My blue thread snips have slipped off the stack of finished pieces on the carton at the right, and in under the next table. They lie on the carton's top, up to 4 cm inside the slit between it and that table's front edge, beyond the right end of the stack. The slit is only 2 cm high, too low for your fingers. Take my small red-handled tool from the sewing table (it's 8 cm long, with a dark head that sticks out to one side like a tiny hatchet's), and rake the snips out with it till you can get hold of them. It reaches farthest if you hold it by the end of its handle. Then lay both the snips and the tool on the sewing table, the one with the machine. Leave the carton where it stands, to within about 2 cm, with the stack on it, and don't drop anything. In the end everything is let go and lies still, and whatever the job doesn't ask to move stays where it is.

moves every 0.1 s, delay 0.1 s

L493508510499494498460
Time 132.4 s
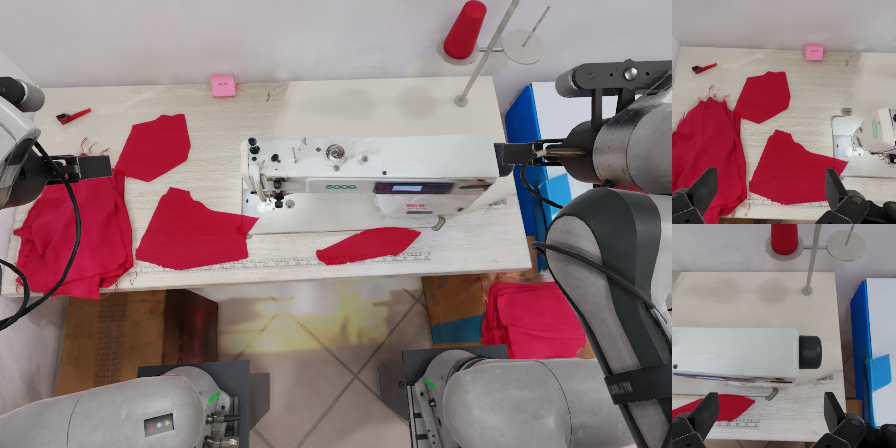C572 R577637323497588547600501506089e574588172 L410638315499588548600498506088e438586168

L486517520499488497460
L479525529498482495460
L475530535497479494460
L478527532497481495460
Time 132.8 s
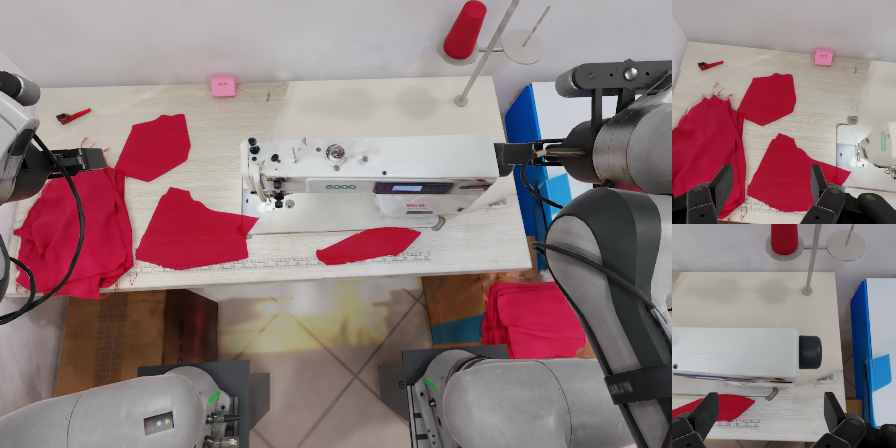C572 R577637323497588547600501506089e574588172 L405642320496588548598494518059e439581173

L477526534497480495465
L477524537497479495474
L479518534498481495483
L478520536497481494492
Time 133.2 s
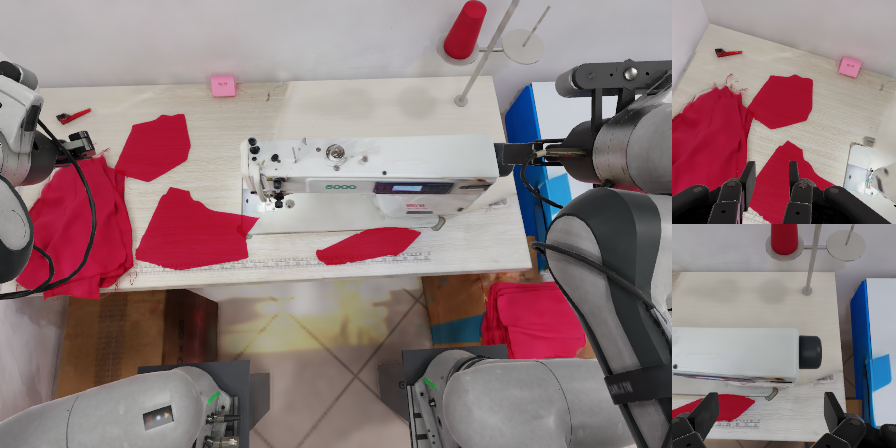C572 R577637323497588547600501506089e574588172 L399651327492589545593491535024e440571186

L477522539497480494500
L480519536498482495500
L479521538498481494500
L478523540498480494500
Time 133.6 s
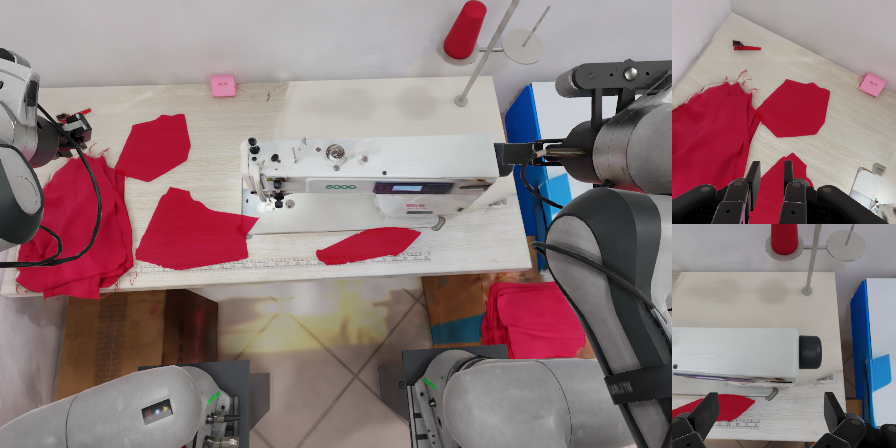C572 R577637323497588547600501506089e574588172 L393658336488591540584487553024e438564203

L479519536498482495500
L478521539498481494500
L477523541498480494500
L478520537499482495500
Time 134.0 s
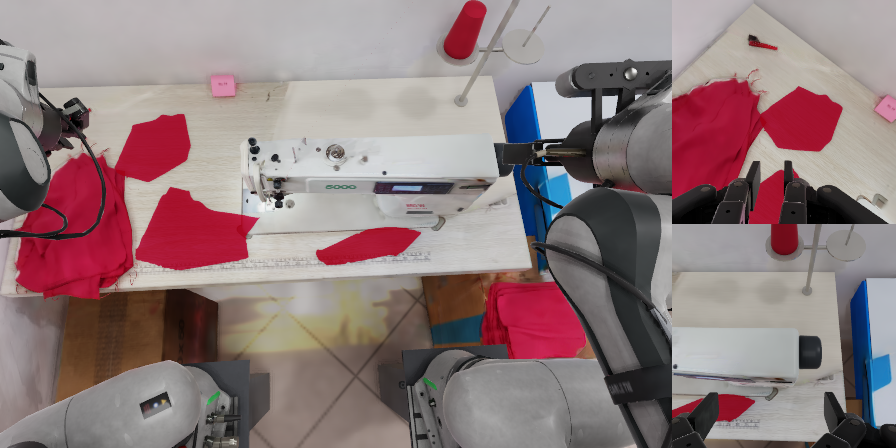C572 R577637323497588547600501506089e574588172 L388664343487592537574485566024e435561216

L477522539499481496500
L475524540499480496500
L478520537499482496500
L477522539499482495500
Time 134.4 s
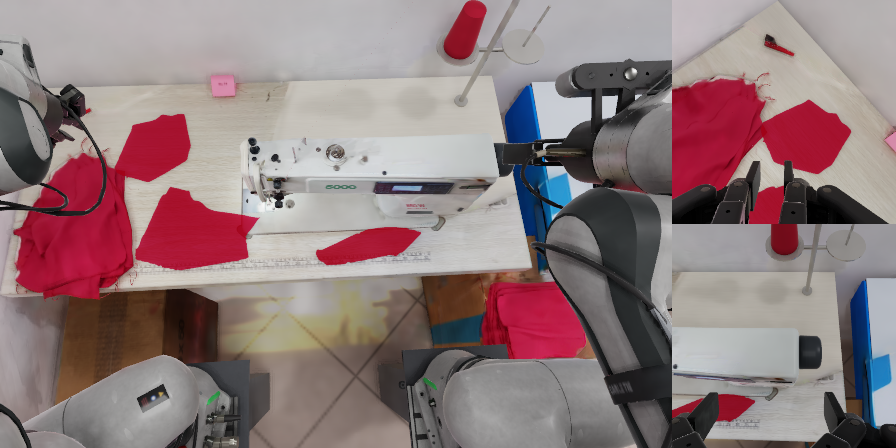C572 R577637323497588547600501506089e574588172 L383671351485593532560483578024e430560231

L475524541499480495500
L477521538499482496500
L477524540499482496500
L476526541499481495500
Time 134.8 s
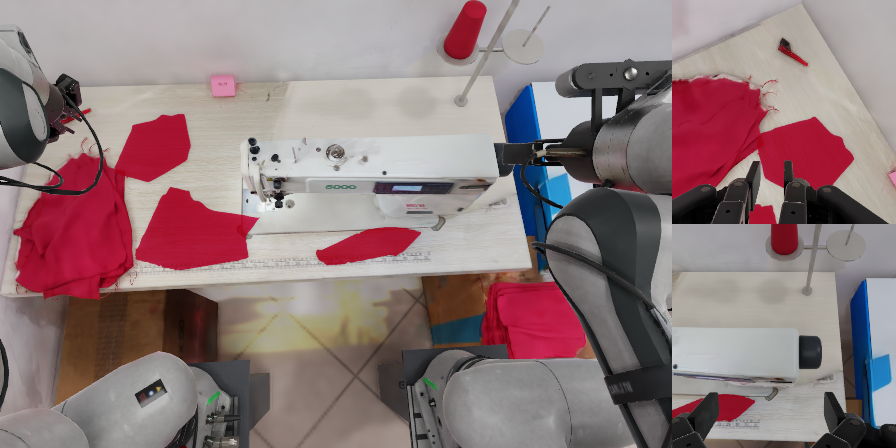C572 R577637323497588547600501506089e574588172 L376679360483595527543482588024e422562245

L478523538499482496500
L477525538499481496500
L475527538499480495500
L476524534498482496500
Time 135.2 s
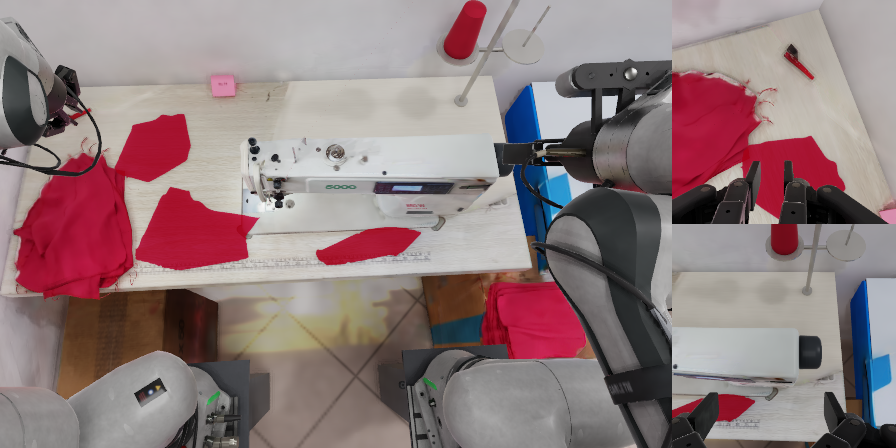C572 R577637323497588547600501506089e574588172 L372686368483595525528480594024e415565255

L474526535498482496500
L474528536498481496500
L477526535498482497500
L477529536498481497500
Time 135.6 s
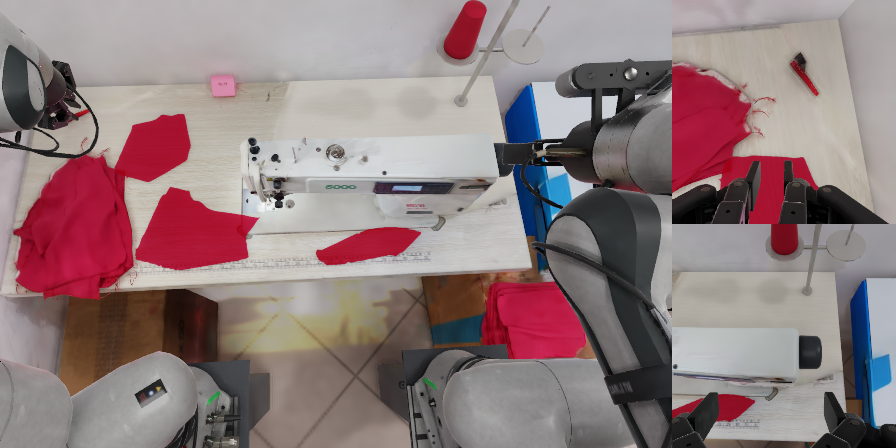C572 R577637323497588547600501506089e574588172 L366694375484596521511480597024e409572265

L476530537498481497500
L477529535498482498500
L476531535499482498500
L476533536499481498500
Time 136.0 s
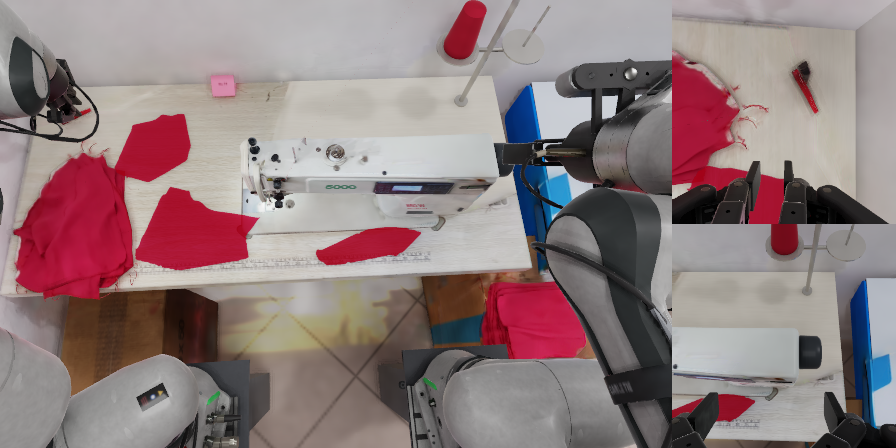C572 R577637323497588547600501506089e574588172 L361703383485597518493481598024e404580275

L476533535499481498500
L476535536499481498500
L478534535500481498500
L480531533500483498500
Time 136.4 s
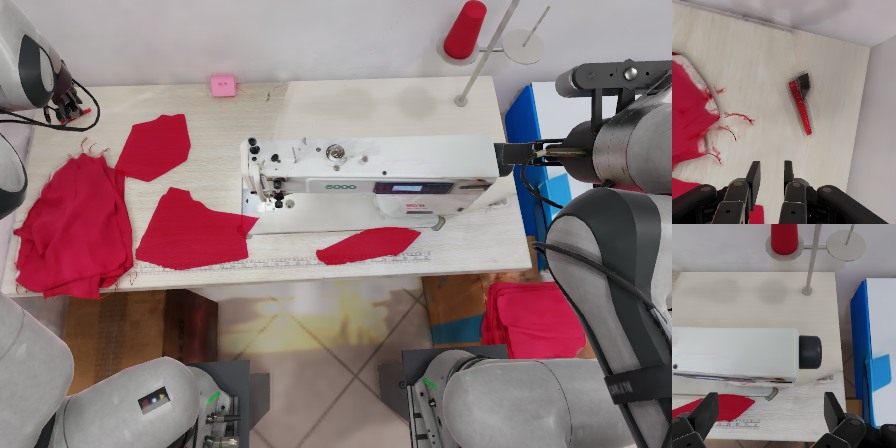C572 R577637323497588547600501506089e574588172 L355713390484598514476482595024e401589284

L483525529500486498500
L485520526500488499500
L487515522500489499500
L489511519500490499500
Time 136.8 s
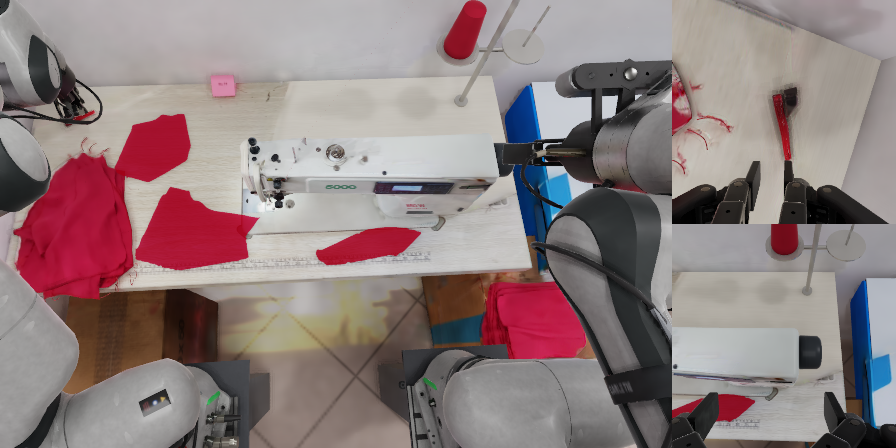C572 R577637323497588547600501506089e574588172 L351721396484598513465482592024e399598290

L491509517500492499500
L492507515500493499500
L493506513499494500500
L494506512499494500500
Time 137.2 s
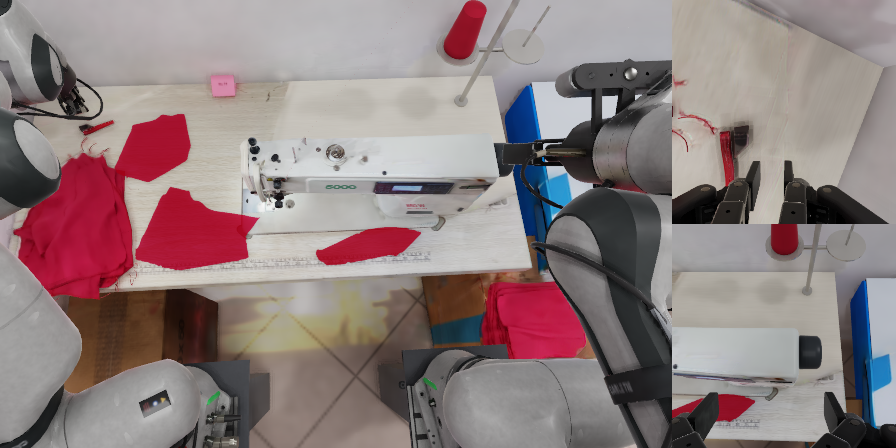C572 R577637323497588547600501506089e574588172 L349724399485598513460482590024e398603293

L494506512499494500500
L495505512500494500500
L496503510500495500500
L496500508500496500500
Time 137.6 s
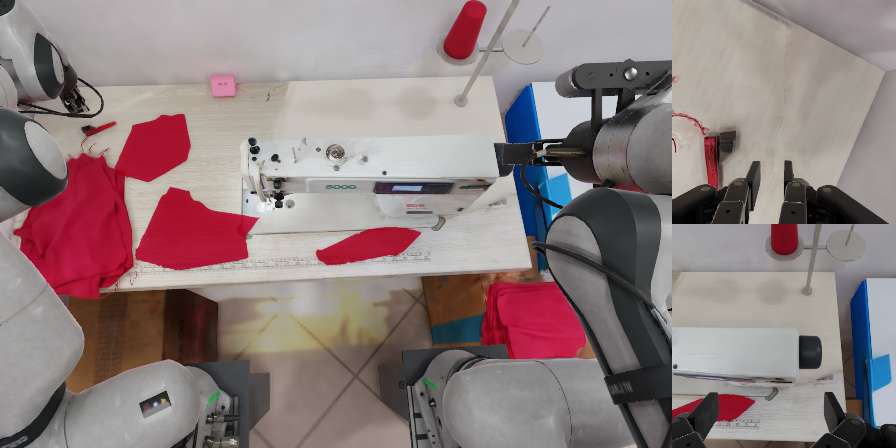C572 R577637323497588547600501506089e574588172 L348726400484598512457482588024e398606294

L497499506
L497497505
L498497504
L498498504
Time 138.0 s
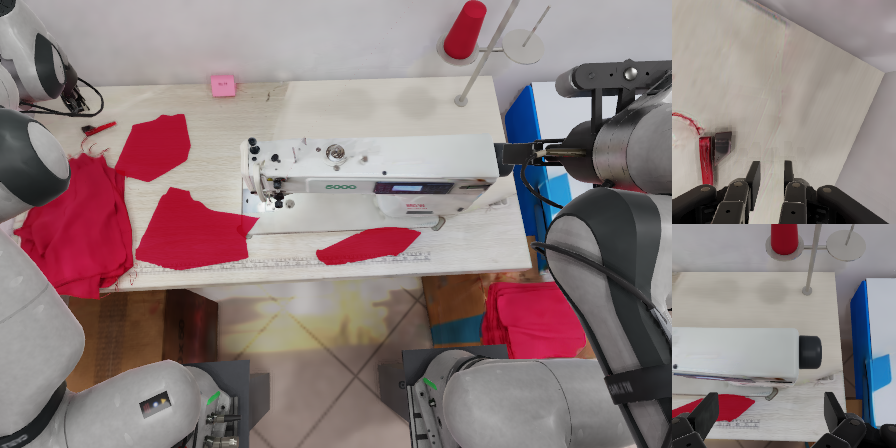C572 R577637323497588547600501506089e574588172 L348726401484598512456482588024e398607295

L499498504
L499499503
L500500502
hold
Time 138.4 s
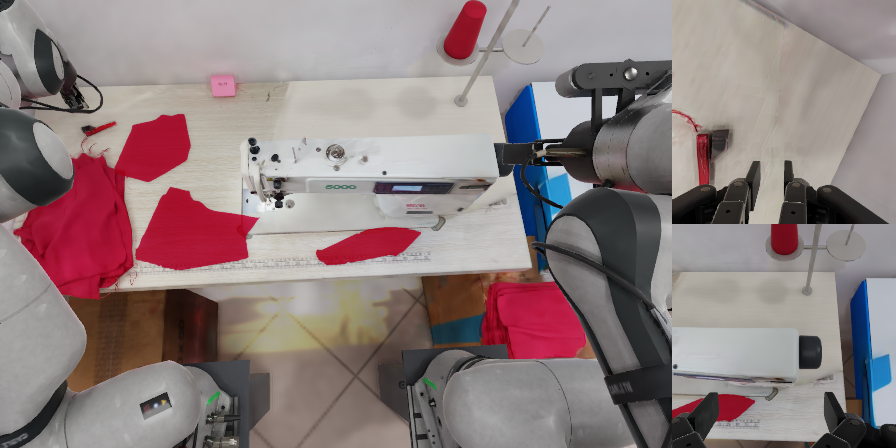C572 R577637323497588547600501506089e574588172 L348725402484598511454482587024e398608295

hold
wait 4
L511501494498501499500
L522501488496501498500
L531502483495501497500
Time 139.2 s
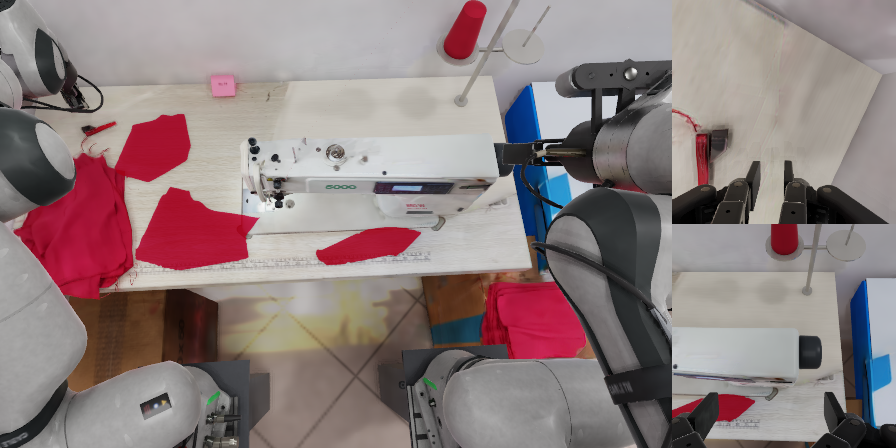C572 R577637323497588547600501506089e574588172 L349726402484598510454484587024e399608296

L535501481495501497500
L533499478496500497500
L526496478496500498500
L522494478497500498500
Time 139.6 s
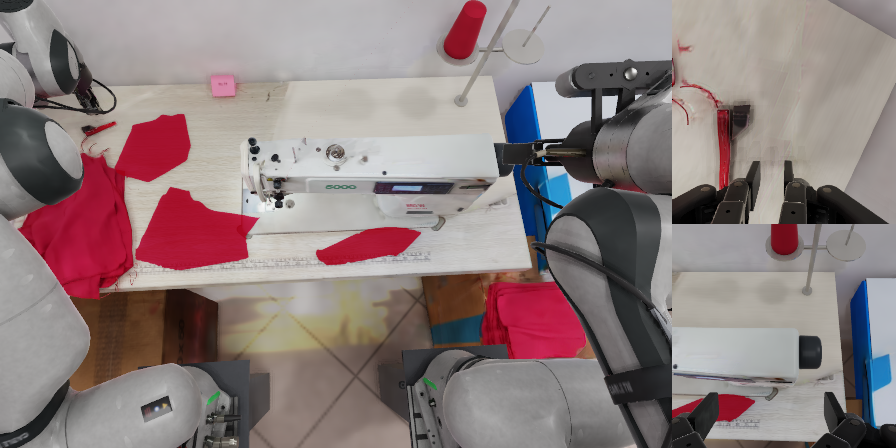C572 R577637323497588547600501506089e574588172 L357728399487599506455488588024e401607296

L518494480497500498500
L516494481497500498500
L516495482
L516495483
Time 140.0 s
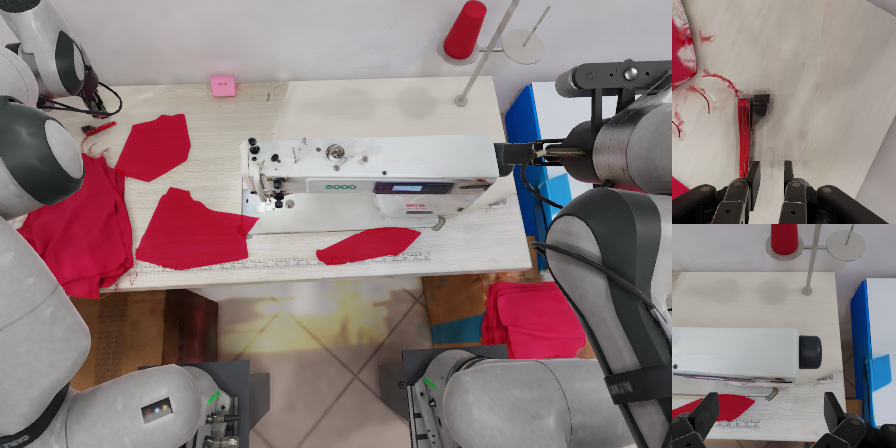C572 R577637323497588547600501506089e574588172 L360728397488599504454491589024e403605296

L516495484
L516495484498500499500
L513494486
L510494488
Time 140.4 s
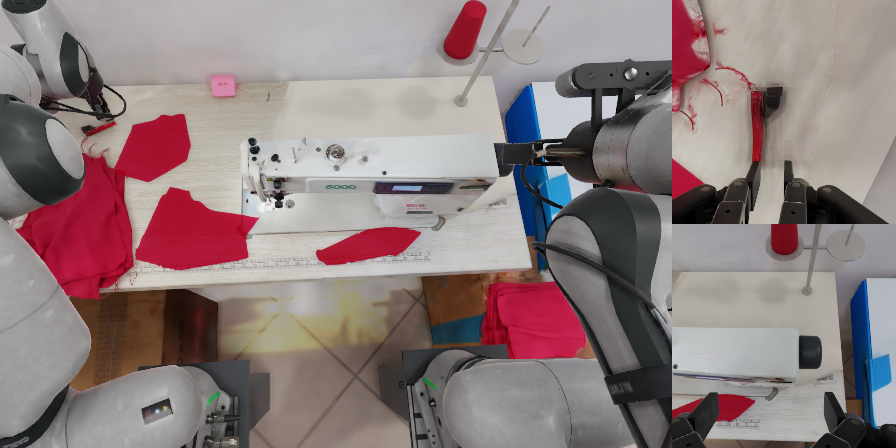C572 R577637323497588547600501506089e574588172 L363728395488599503454492589024e404603295

L507494488
L505494489
L505494489
L505494489
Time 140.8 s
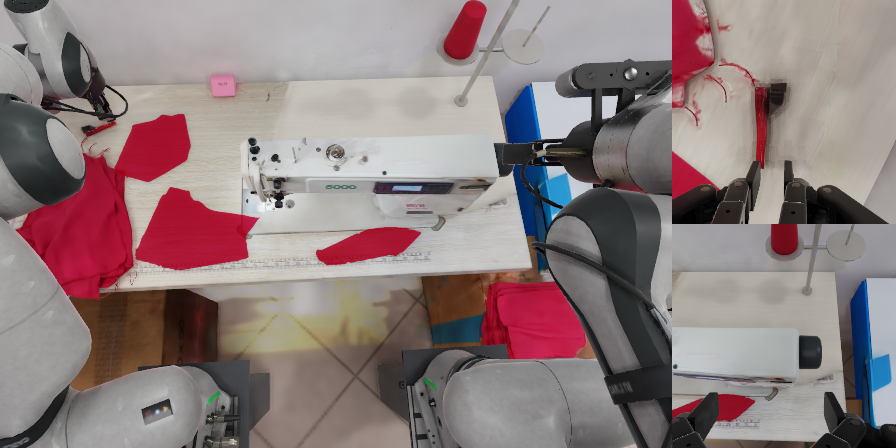C572 R577637323497588547600501506089e574588172 L364728395488599502454492589024e404602295

L504495490
L504497492
L502499495
L501501498
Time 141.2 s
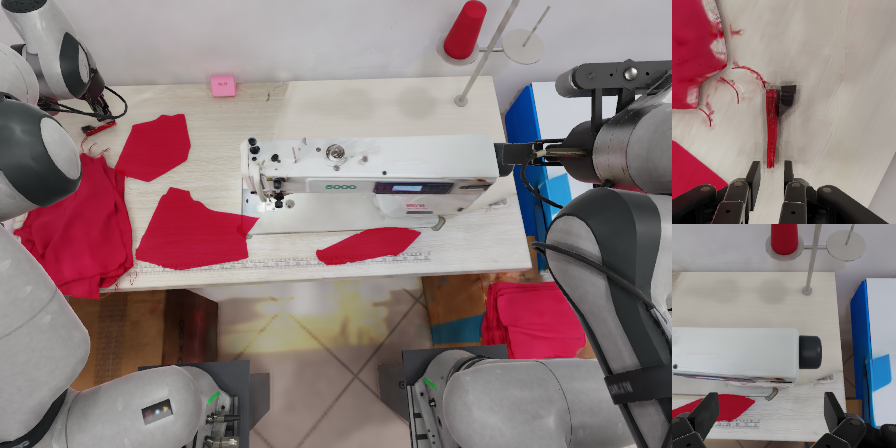C572 R577637323497588547600501506089e574588172 L365726392489599501454494589024e405600294

L500502501
L500502503
L499501504
L499501504
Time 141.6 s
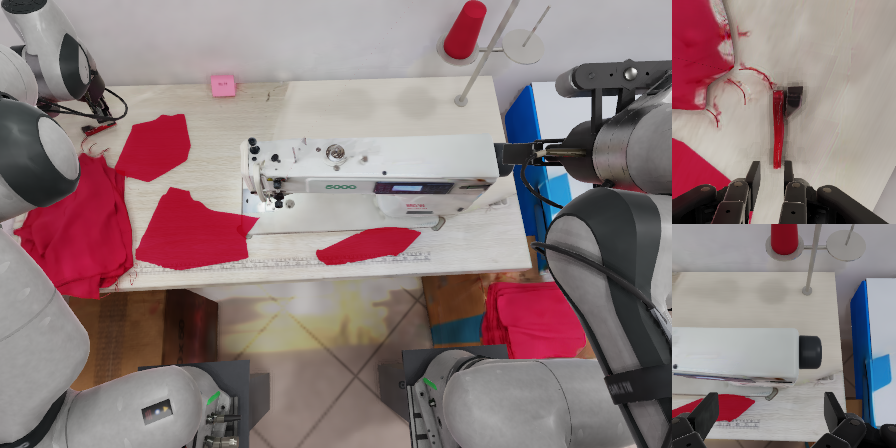C572 R577637323497588547600501506089e574588172 L365726391489599501454494589024e405599293

L499501504
L499501504
L499502503
L499502503
L499502502
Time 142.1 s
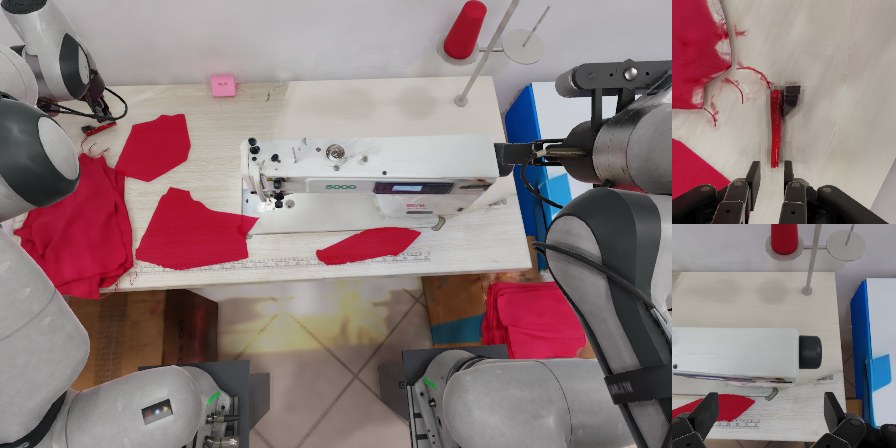C572 R577637323497588547600501506089e574588172 L365726392489599502454493589024e405600294

L500502502
L497507501500501500500
L495511500500502500500
L494513499
L492513499500503500500
L492510499500503500500
L492509500500504500500
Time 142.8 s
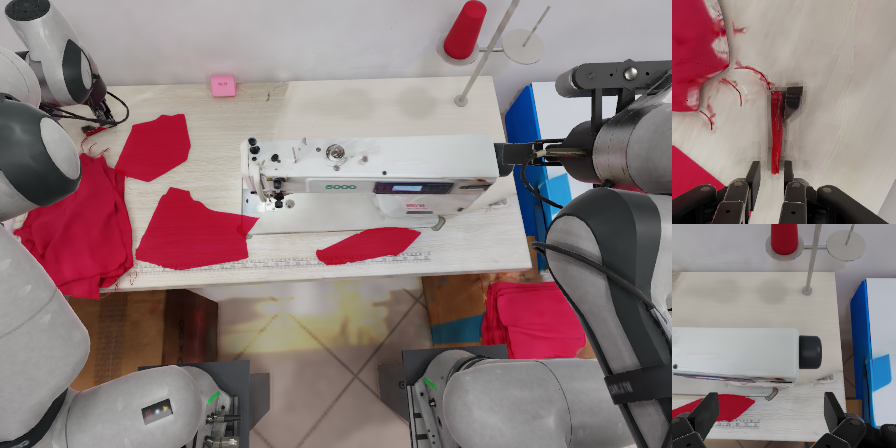C572 R577637323497588547600501506089e574588172 L364730391489599502454493588024e404601294

L492509500500504500500
L493509500500504500500
L494508501500504500500
L495505501500504500500
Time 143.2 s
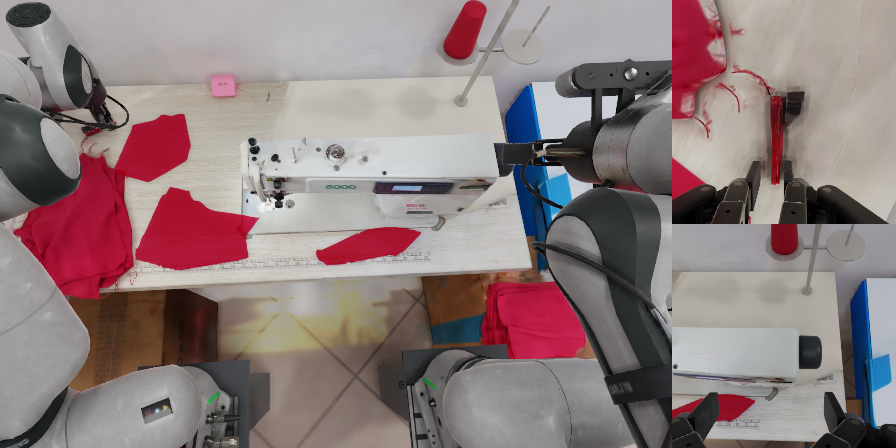C572 R577637323497588547600501506089e574588172 L364732391489599502454493589024e403602295

L495503502500503500500
L495501502500503500500
L495500502500503500500
L495500502500503500500
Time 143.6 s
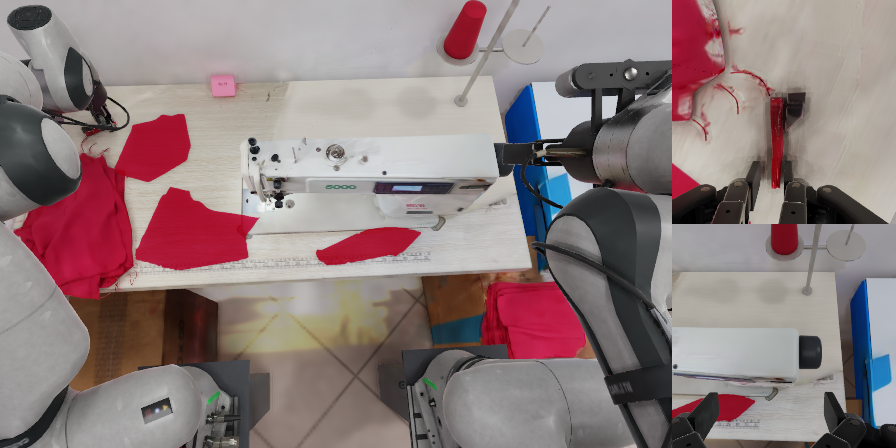C572 R577637323497588547600501506089e574588172 L363733391489599502455493589024e403603295

L496500502
L497501502
L499501502
hold
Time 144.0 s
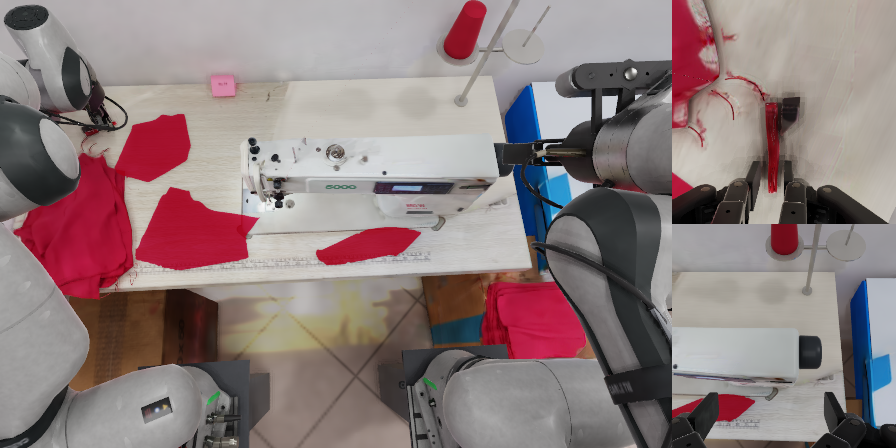C572 R577637323497588547600501506089e574588172 L362733391489599503457493590024e403603295

hold
hold
hold
hold
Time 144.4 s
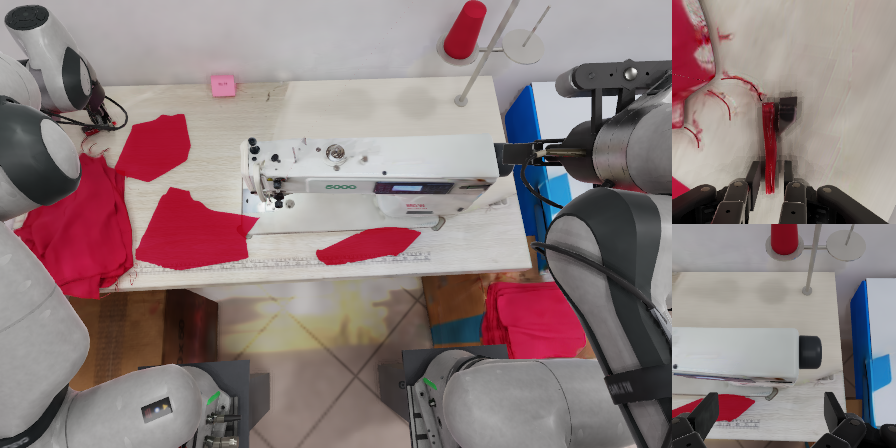C572 R577637323497588547600501506089e574588172 L362733392489599503457493590024e403604295

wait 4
L501499499499500500476
L501499499499500500476
L501499499499500500478
L500500498499500500487
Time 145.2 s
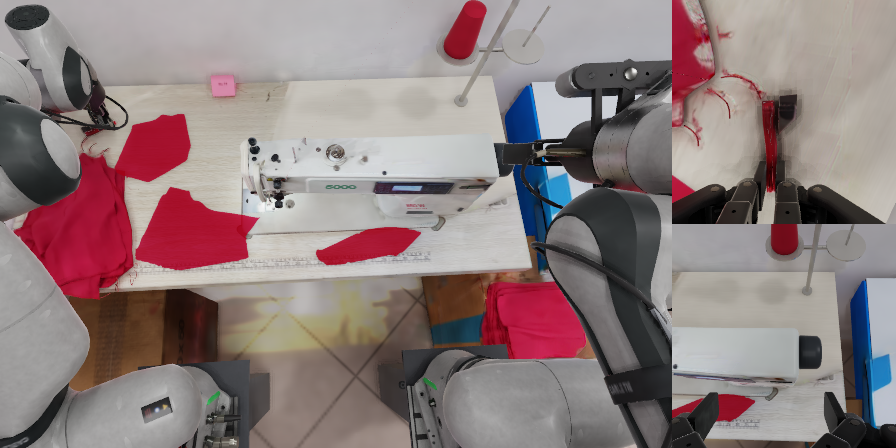C572 R577637323497588547600501506089e574588172 L362733392489599503457493590009e403604295

L500500499499500500491
L500500499500500500491
L500500499500500500491
hold
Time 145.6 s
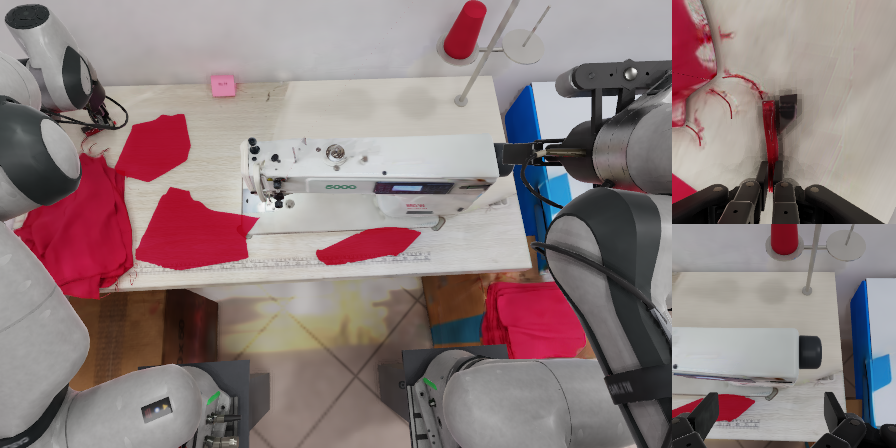C572 R577637323497588547600501506089e574588172 L362733391489599502457493590009e403602294

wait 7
L503484497
L506468495
L517454482500501500491
L528446467499503500491
L537456454498504499491
L540470447497505499491
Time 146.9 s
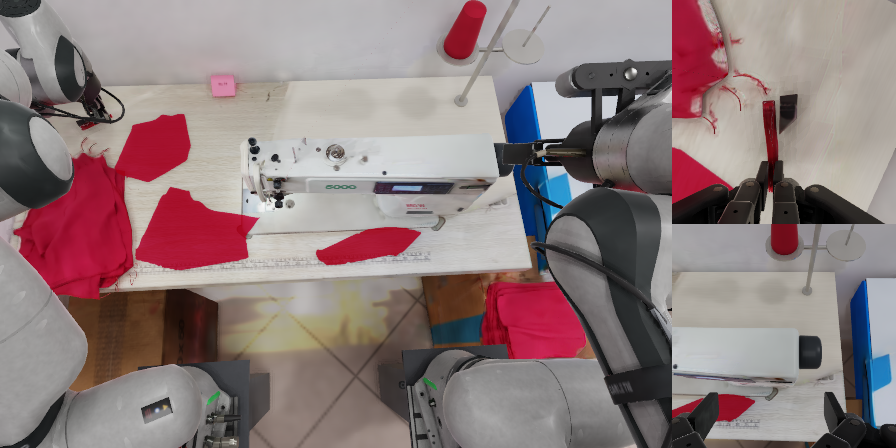C572 R577637323497588547600501506089e574588172 L366722389489599504459492591009e405595290

L540482444497506499491
L529491456499504500491
L528493458500505500491
L528494459501505501491
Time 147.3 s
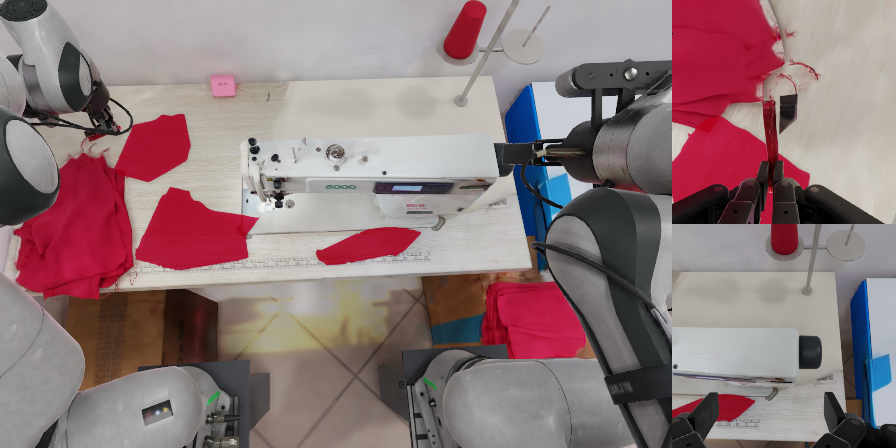C572 R577637323497588547600501506089e574588172 L377719376491600500463496593009e410584283

L531493456501506501491
L524492465501505501491
L525491464501505501491
L526490462501505501491
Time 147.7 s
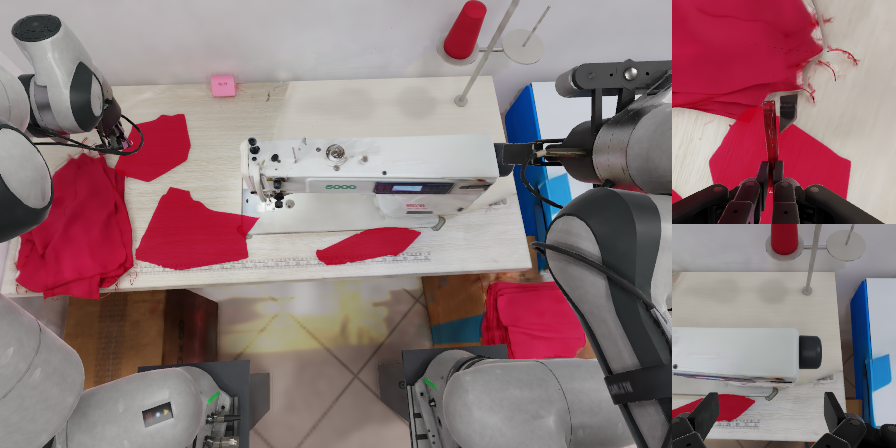C572 R577637323497588547600501506089e574588172 L383719368491600500466497594009e413579278

L529491458501506501491
L523492466502504501491
L525491465502505501491
L526491463502505501491
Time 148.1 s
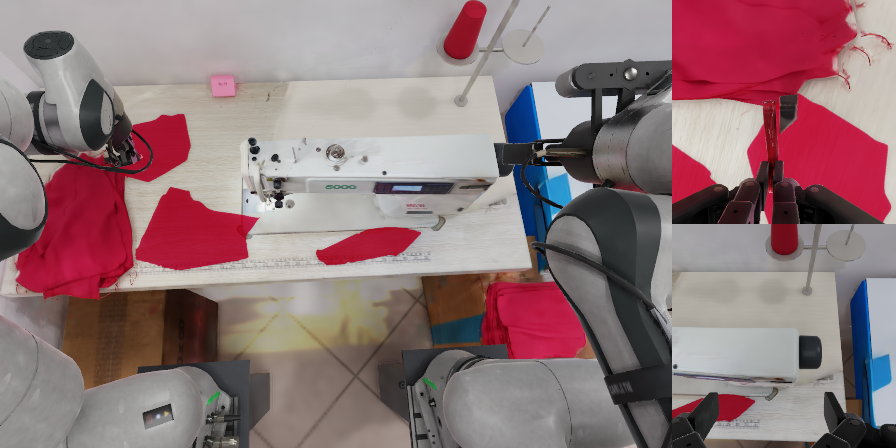C572 R577637323497588547600501506089e574588172 L390718358492600499470498595009e415574272

L530492459501506501491
L523492467502504501491
L524491466502504501491
L525491464502504501491
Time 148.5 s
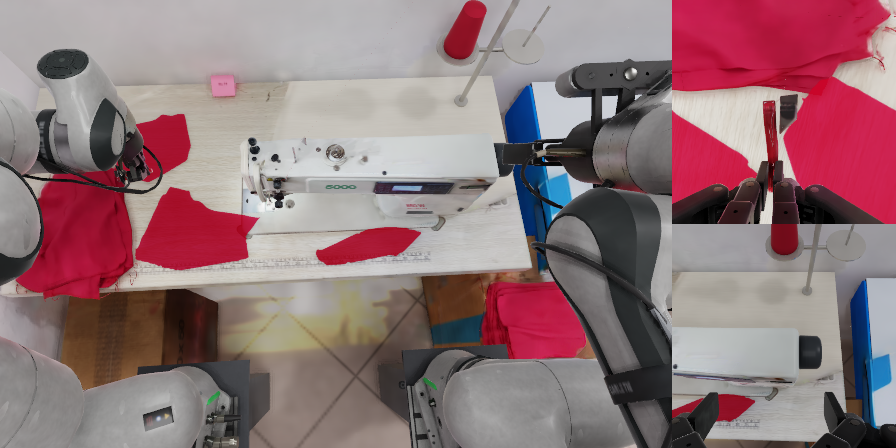C572 R577637323497588547600501506089e574588172 L397718349492600499474499597009e418570267

L529491460502505501491
L524492468502504501491
L525492467502504501491
L527492466502503501491
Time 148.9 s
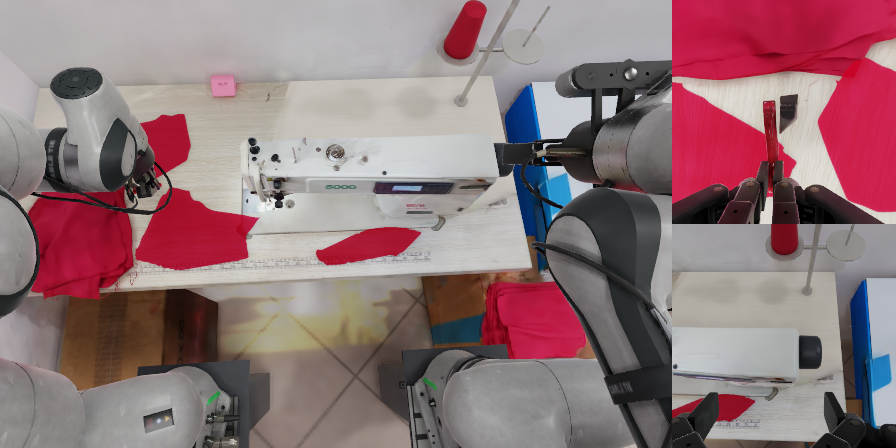C572 R577637323497588547600501506089e574588172 L404717340492600498479500598009e421567261

L531492462502504501491
L525492470503502501491
L527492469503502501491
L529493469503502501491
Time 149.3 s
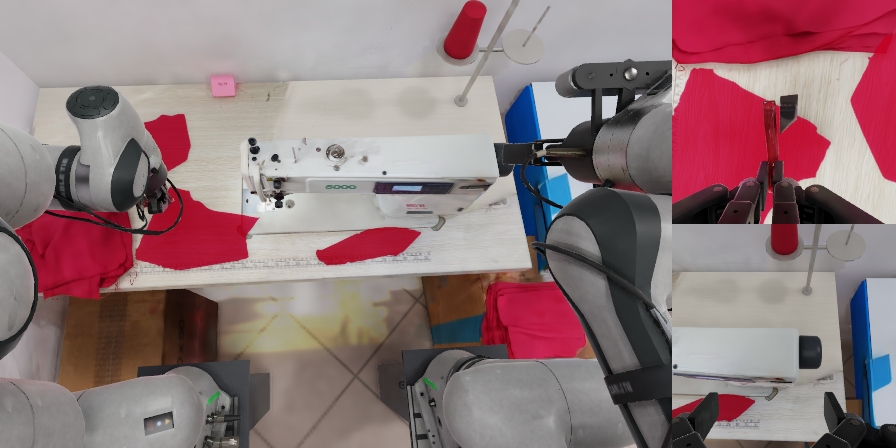C572 R577637323497588547600501506089e574588172 L412717331492600498484501599009e424564255

L533494465503503501491
L527494473503502501491
L529495473503502501491
L531495473503502501491
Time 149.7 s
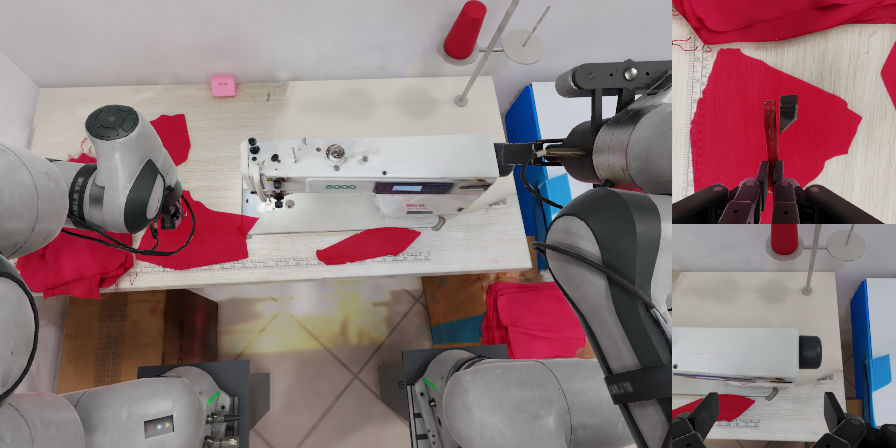C572 R577637323497588547600501506089e574588172 L420717323492600497489502599009e427562249

L536496470503503501491
L529496476504502501491
L531497477504502501491
L533498477504502500491
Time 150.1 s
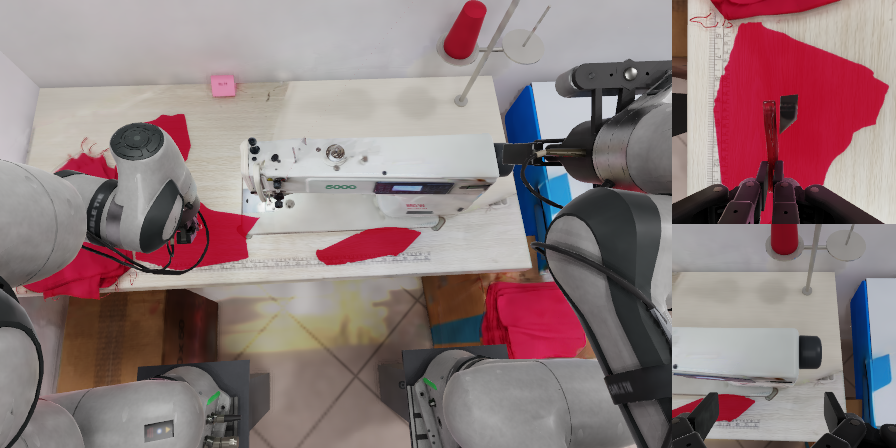C572 R577637323497588547600501506089e574588172 L429717316492600498494502600009e429561245

L539499475504503500491
L531498480504501500491
L534499481504501500491
L537500482504501500491
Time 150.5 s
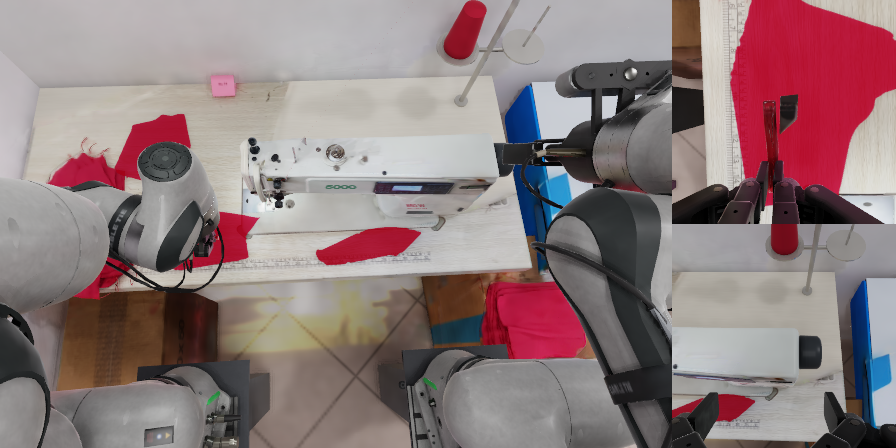C572 R577637323497588547600501506089e574588172 L439718310491600499499501600009e432561242

L543501481504502499491
L534500485504501499491
L535501485504501499491
L536503485504501499491
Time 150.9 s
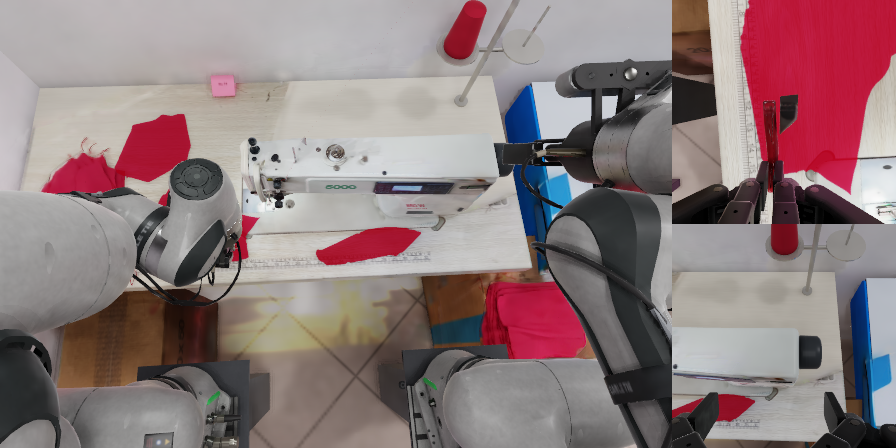C572 R577637323497588547600501506089e574588172 L449719306491600500504500600009e434561240

L542504483504502499491
L533504487503501500491
L534510488503502500491
L533515491
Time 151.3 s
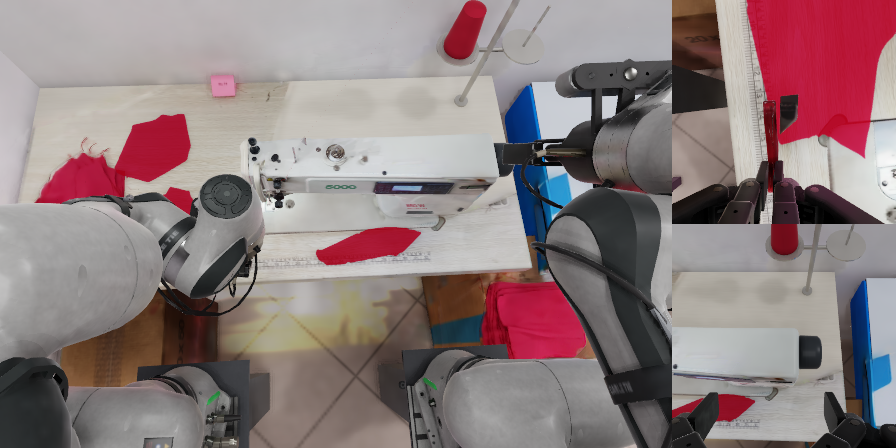C572 R577637323497588547600501506089e574588172 L459720302490599503508498600009e436561241

L535519491502501498491
L534520493
L529520497500500497491
L524520501
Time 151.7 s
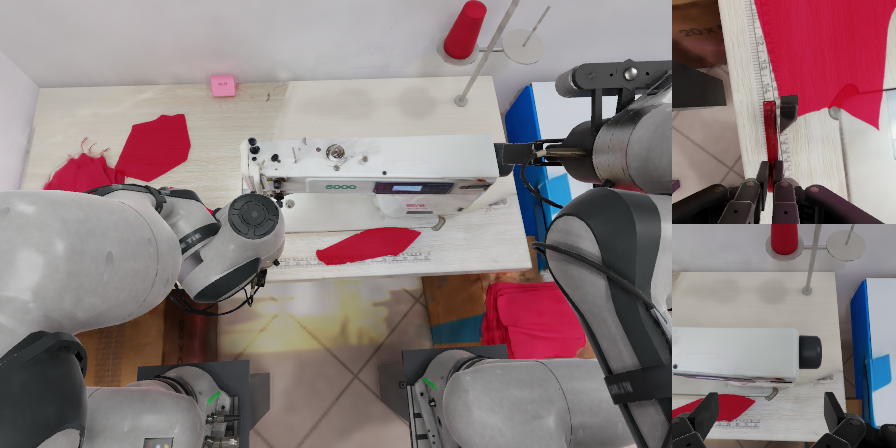C572 R577637323497588547600501506089e574588172 L467724299490599505511496599009e437562247

L520518502
L517517503500498498491
L514515502500498498491
L513513502500498498491
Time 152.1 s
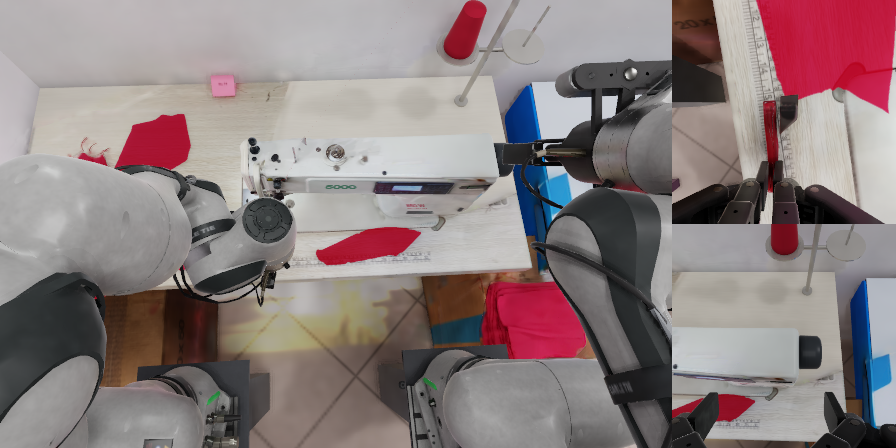C572 R577637323497588547600501506089e574588172 L470729299490599504512497599009e438565254

L513512502501498498491
L512511502501498498491
L512510502501498498491
L510507501500498498491e510505509
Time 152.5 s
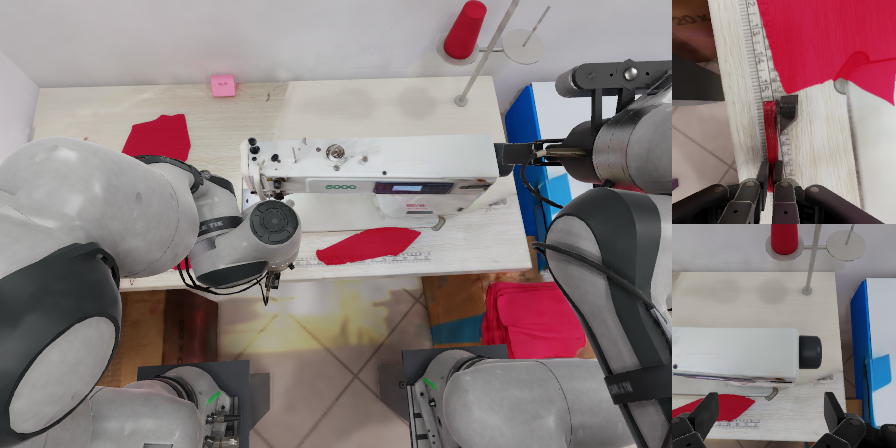C572 R577637323497588547600501506089e574588172 L472731299490599505513497599009e439566259

L508505501500498498491e509504505
L507503501501498498491
L506502500
L505501501
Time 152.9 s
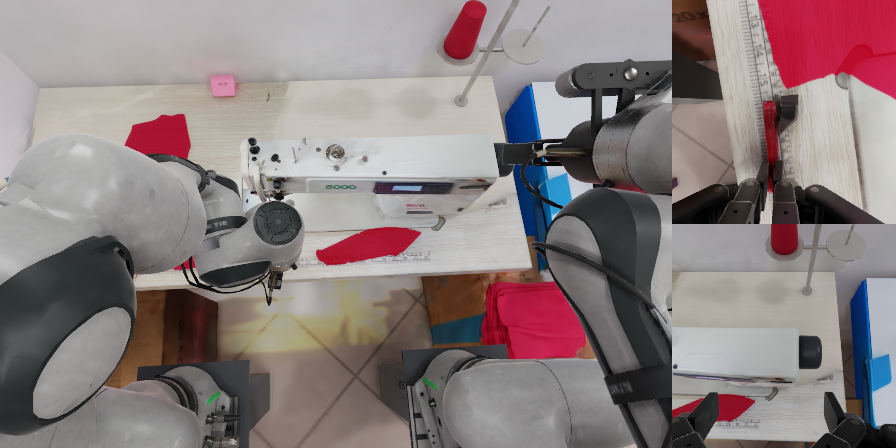C572 R577637323497588547600501506089e574588172 L473732299490599505512497599009e440567260

L505501501
L504501500
L503501499
L502501499
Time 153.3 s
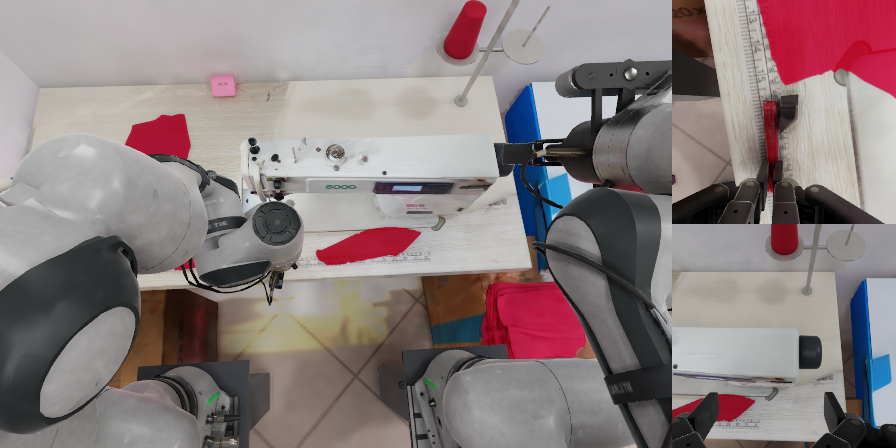C572 R577637323497588547600501506089e574588172 L474733299492600505511496599009e441567260

hold
hold
hold
hold
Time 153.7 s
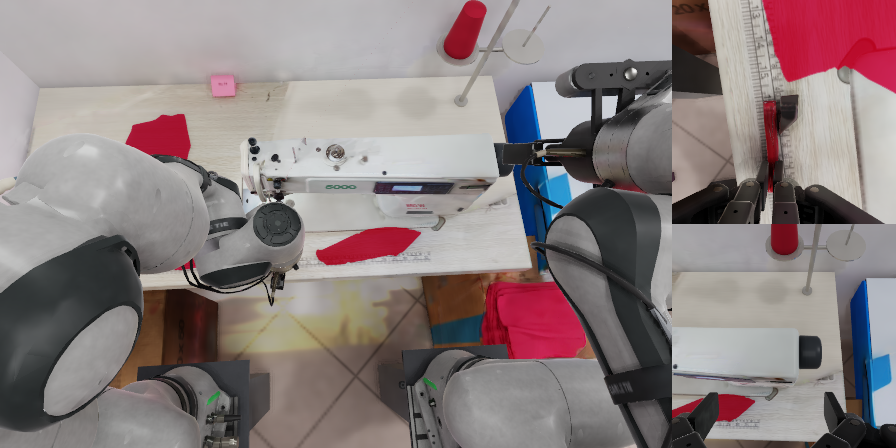C572 R577637323497588547600501506089e574588172 L474733299492600505510496599009e441568260

R485503497499496499460 L500500501500500500517
R471507495498492499460 L500499501500500500517
R470507494498492499460 L500500501500500500517
R462509492497490499460 L498490499500500500509
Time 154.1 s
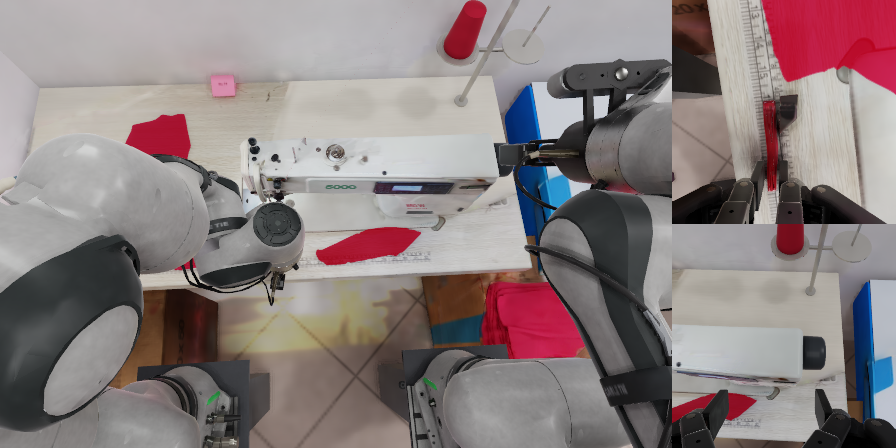C572 R572638323496589546599499511065e576588172 L474733299492600505510496599025e441567260

R457510490496489500460 L495480498
R451511488495487500471 L493470497
R461510489496489500481 L489471496
R460510490496489500491 L475467495500504503500
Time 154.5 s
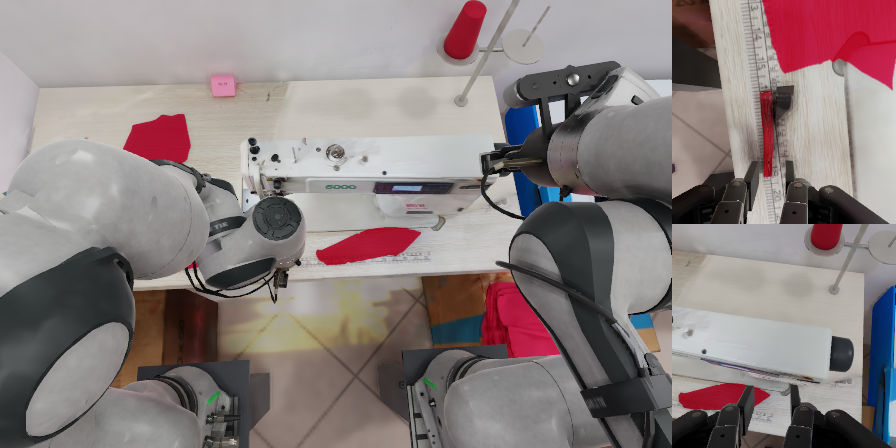C572 R560641321492590543598498522025e580587173 L476729300495600504508496600026e440566255

R459511490496489499500 L465465494499506503500
R453512489495487499500 L458462494498507503500
R462511491495489499500 L463468493499506503500
R461512491495489499500 L461469493499507503500
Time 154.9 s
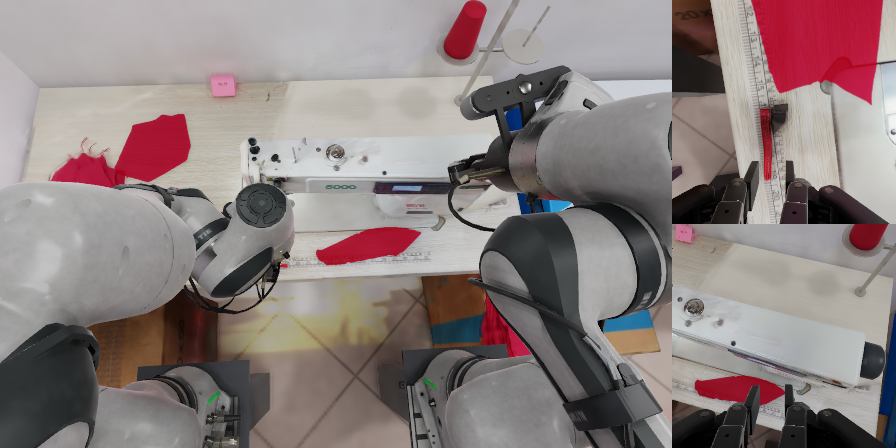C572 R549643318489591539595498532025e585586175 L470721301494600503512498599026e438562243

R459512491495488499500 L458471494499508502500
R453512491495487499500 L453471494498508502500
R462509493496489499500 L462476493498507501500
R461510495497488499500 L463476492498508501500
